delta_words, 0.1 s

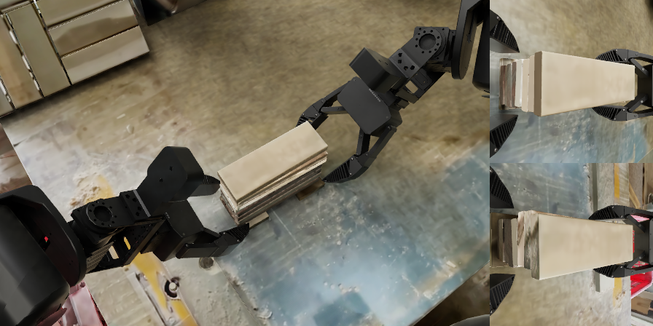R 101 636 321, -65 65 -40, -53 0 85, 72. L -21 637 246, 64 65 40, 53 0 -85, 71. Camera 670, 0 89 45, 100 0 0

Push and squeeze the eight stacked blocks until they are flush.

R left 8 down 3 near 6 tipleft 1 L right 10 down 3 away 6 tipright 1 open 1
